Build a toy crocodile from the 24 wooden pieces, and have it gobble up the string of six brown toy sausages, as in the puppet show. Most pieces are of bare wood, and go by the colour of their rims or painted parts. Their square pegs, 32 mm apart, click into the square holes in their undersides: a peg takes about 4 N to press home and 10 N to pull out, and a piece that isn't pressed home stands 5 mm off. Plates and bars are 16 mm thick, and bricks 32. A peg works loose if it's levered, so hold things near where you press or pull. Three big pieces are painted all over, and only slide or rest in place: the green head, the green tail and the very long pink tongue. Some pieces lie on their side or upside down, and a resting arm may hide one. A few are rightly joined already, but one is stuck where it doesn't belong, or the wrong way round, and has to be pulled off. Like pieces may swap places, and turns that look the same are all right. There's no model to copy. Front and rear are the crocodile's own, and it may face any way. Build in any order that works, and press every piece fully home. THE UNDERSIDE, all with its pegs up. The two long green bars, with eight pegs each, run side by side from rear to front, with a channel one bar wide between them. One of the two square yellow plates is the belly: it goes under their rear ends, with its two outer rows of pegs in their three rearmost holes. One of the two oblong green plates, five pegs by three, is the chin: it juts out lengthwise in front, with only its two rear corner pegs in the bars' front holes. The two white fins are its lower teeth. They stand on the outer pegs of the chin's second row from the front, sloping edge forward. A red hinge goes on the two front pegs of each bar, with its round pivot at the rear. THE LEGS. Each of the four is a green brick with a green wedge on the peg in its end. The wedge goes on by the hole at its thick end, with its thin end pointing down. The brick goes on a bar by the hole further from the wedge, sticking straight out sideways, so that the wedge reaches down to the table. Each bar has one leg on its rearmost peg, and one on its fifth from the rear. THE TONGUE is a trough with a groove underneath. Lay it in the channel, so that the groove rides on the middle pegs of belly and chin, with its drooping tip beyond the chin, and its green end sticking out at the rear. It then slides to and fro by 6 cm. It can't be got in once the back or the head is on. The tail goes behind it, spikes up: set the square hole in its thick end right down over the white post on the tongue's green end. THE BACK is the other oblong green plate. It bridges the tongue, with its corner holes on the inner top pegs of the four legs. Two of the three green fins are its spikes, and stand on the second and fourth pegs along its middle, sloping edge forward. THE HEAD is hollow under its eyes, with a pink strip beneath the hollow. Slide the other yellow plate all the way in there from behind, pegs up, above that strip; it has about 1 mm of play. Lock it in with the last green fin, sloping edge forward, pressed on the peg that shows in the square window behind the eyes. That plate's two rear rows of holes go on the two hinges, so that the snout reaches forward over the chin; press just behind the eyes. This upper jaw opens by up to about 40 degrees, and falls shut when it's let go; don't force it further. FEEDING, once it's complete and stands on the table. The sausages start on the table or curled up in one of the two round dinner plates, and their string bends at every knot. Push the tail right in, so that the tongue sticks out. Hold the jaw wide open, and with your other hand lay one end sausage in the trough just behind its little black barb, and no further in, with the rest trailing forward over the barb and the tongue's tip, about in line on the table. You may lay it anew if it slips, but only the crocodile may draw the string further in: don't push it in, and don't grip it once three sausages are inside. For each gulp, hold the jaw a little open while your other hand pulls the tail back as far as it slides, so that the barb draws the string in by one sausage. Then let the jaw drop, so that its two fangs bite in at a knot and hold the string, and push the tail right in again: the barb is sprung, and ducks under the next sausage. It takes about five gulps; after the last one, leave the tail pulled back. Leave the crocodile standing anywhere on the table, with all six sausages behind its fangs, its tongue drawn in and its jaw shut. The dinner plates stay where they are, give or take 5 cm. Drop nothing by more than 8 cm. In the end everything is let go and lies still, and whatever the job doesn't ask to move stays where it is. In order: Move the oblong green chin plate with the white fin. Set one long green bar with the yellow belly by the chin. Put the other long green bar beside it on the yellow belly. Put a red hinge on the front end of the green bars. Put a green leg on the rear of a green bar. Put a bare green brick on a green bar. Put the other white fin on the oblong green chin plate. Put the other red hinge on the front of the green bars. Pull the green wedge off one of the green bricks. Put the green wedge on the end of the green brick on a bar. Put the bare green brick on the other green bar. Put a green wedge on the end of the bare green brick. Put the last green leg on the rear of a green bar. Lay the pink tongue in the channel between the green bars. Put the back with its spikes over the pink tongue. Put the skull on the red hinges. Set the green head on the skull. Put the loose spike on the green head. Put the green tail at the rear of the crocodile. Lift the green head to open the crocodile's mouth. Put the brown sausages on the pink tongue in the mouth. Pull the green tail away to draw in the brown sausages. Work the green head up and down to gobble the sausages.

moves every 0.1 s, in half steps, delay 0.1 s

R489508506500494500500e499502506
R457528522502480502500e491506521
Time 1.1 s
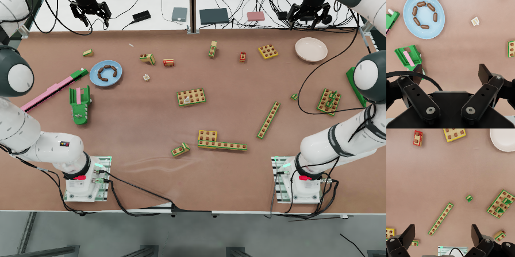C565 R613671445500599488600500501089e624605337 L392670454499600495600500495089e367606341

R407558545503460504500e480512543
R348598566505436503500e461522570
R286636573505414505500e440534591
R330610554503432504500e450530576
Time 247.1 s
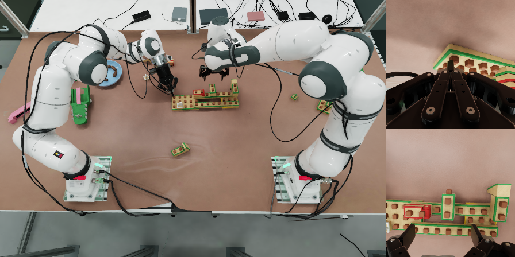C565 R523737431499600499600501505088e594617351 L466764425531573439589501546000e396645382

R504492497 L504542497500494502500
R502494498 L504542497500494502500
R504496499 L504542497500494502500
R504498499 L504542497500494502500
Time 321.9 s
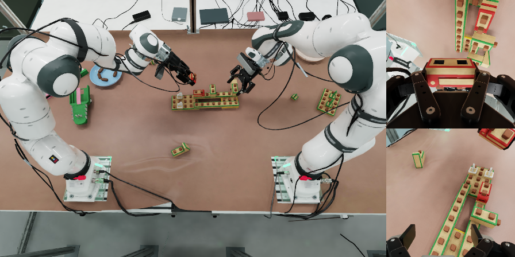C565 R545738416438571467461508592088e614611351 L498724420570565472502538593064e393618356

R468480519472534486500e492502503
R467478521470538486500e491504505
R463478523467540484500e491504505
R461478524466544485500e489504506
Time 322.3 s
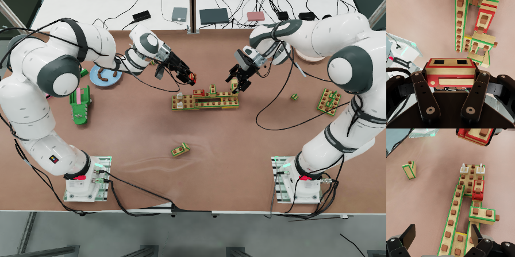C565 R540735417437571469479523595088e613611350 L498724420570565472502538593064e393618356

R459478524463546483500e489506508
R457478524461548483500e487506508
R457478522459548484500e487506508
R455476523457550484500e485506510
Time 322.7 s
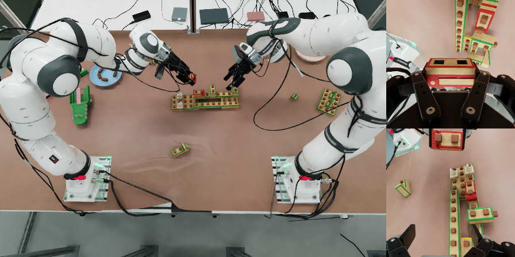C565 R535732419435570471503541591088e612610350 L498724421570565472502538593064e393618356

R455478523455550482500e485508510
R453478523453552482500e486508512
R451478523453552482500e484508512
R451478523453552484500e484510514
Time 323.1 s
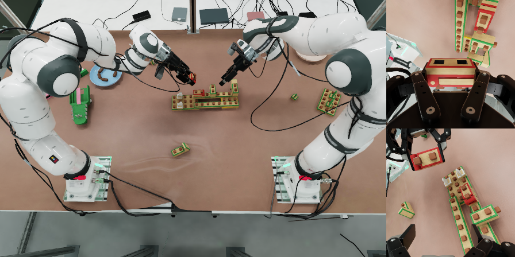C565 R528727421433569473529558576088e611610349 L498724421570565472502538593064e393618356

R450480521453550484500e482510515
R450480521453550484500e482510515
R450482521451548483500e480512517
R450482521451548485500e480512517
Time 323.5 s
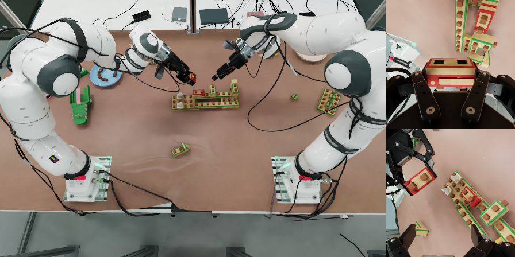C565 R522723422432568474550570551088e610610349 L498724421570565472502538593064e393618356

R450484521453546484500e478512519
R450486519453544484500e478514519
R452488519456542486500e478514519
R452490519458540486500e479514521
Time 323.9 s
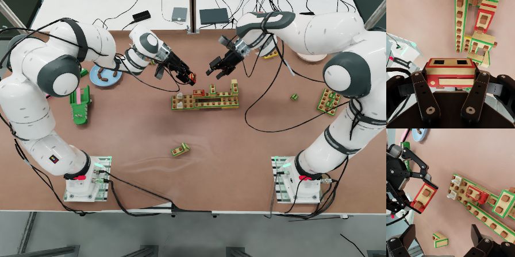C565 R516718422430567475564574522088e609610348 L498724421570565472502538593064e393618356

R456492518458538488500e479514521
R458494520460536488500e479514521
R460496518464532489500e477516521
R462498518466528491500e479514521
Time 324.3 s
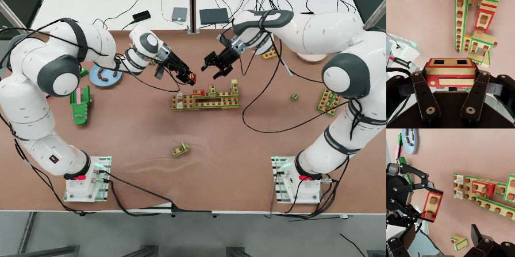C565 R511715422429566476569572496088e607611348 L498724421570565472502538593064e393618356

R464500517470526490500e479514521
R468502517473522492500e481514521
R472504516477518493500e481514521
R476506518481514495500e483514521
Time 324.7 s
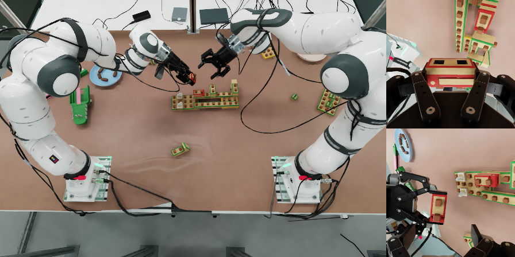C565 R508712422428565476570569479088e607611348 L498724421570565472502538593064e393618356

R480508517485510494500e483514521
R482510517489506495500e485514520
R486512516492504497500
R486512516493502497500
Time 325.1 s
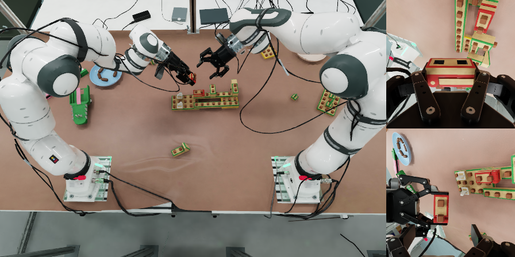C565 R507712423428565476570567474088e606611348 L498724421570565472502538593064e393618356

R488512516493502497500
R488512516493502497500
R490512514
R493510507
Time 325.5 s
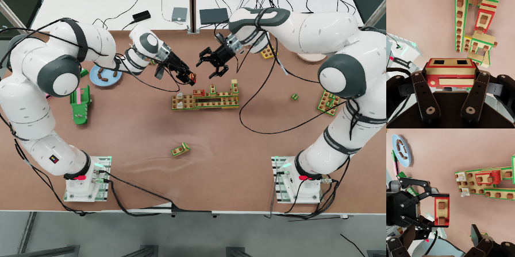C565 R506713424428565476570566472088e605612349 L498724421570565472502538593064e393618356

R496506503
hold
R503496495
R505494495
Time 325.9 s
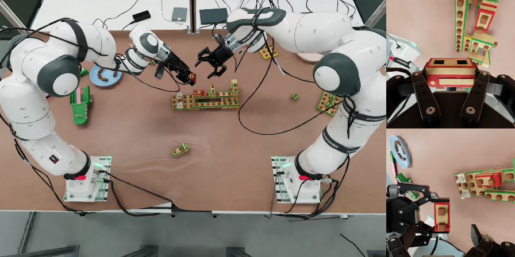C565 R504714425428565475570566471088e604613351 L498724420570565472502538593064e393618356

R507496495
R507496495
R507498495
R507498495
R507498495
R507498495
R507496495
R505496495
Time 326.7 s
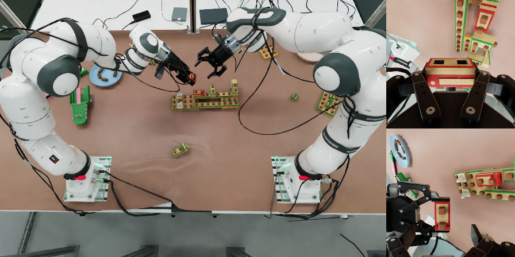C565 R504714425429565474570565472088e604613351 L498724421571565472502538593064e393618356

R505498495
R506500497
R504502497
hold
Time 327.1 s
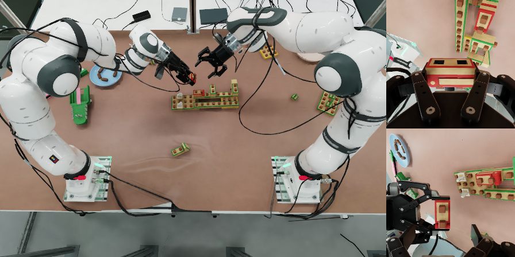C565 R505713424429566474570565472088e604613351 L498724421571565472502538593064e393618356

hold
hold
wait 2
R480512501499498504468
R464520501495496509468
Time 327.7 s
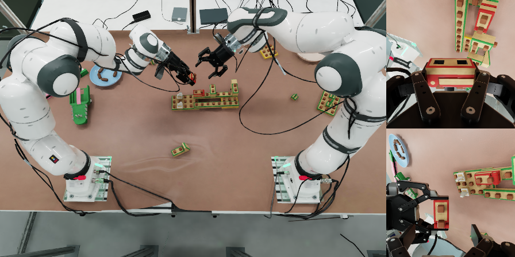C565 R505714424429566474570565472087e604613351 L498724421571565472502538593064e393618356

R460522502493494509469
R452530505495496509485
R449532509497498508500
R447530512499500508500
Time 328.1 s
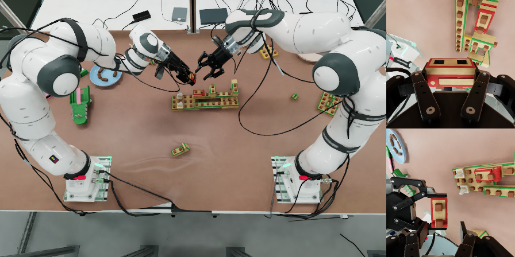C565 R503716422430565471571564472056e603614352 L498724421571565472502538593064e393618356

R449524513499500510500
R452520515501502510500
R454518517501502510500
R456520516503504510500
